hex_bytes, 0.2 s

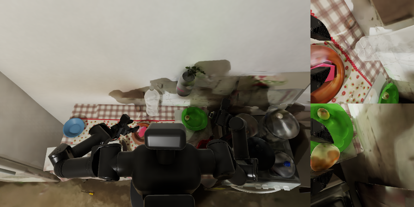R 416 1228 581, 7 87 49, 94 10 -32, 53. L -161 1279 534, 50 69 52, 72 0 -69, 55. Camera 1399, -1 87 49, 100 1 0

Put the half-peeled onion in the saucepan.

8CA92075D78583B870E1C8008008008008008007A4
